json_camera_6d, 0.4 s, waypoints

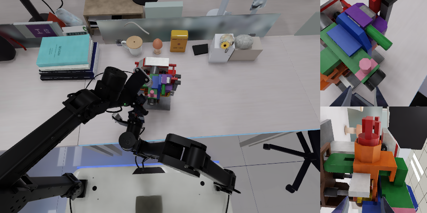R -87 -6 734, 19 -90 39, 0 -39 -92, 35. L -61 -43 619, 53 -13 83, 65 70 -30, 25. Camera 793, 1 -39 -92
{"right": {"position": [-0.087, -0.006, 0.734], "rotation": [-0.982, -0.176, 0.071, 0.005, -0.394, -0.919], "gripper": 0.035}, "left": {"position": [-0.061, -0.043, 0.619], "rotation": [0.545, -0.700, -0.461, 0.646, 0.701, -0.301], "gripper": 0.025}}

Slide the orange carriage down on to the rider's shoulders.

{"right": {"position": [-0.089, 0.004, 0.725], "rotation": [-0.992, -0.118, 0.043, 0.007, -0.392, -0.920], "gripper": 0.035}, "left": {"position": [-0.065, -0.038, 0.616], "rotation": [0.555, -0.698, -0.453, 0.641, 0.706, -0.302], "gripper": 0.025}}
